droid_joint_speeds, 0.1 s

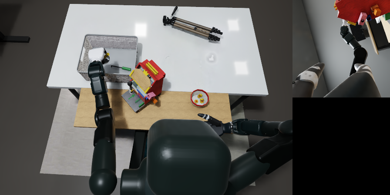R joints -83 -74 133 -16 131 13 48, 293 -170 235, 37 90 23, -28 35 -89, 54, tips -27 42 215, -20 110 209, -28 67 143, -46 80 131, -69 90 130. L joints -60 17 22 34 88 -3 -36, 687 317 202, 60 -25 -76, 75 51 43, 18, tips 8 74 218, 2 114 213, 16 73 152, 34 84 140, 58 94 142. Camera 22 49 1137, 39 3 -92, 3 -100 -1

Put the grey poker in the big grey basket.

[0.00, 0.00, 0.00, 0.00, 0.00, 0.00, 0.00, 0.38, 0.000, 0.000, 0.000, 0.000, 0.000, 0.000, 0.000, 0.000, 0.000, 0.000, 0.000, 0.000, 0.000, 0.000, 0.000, 0.03, 0.00, -0.01, 0.33, 0.01, 0.00, 0.36, 1.00, 0.000, 0.000, 0.000, 0.000, 0.000, 0.000, 0.000, 0.000, 0.000, 0.000, 0.000, 0.000, 0.000, 0.000, 0.000]
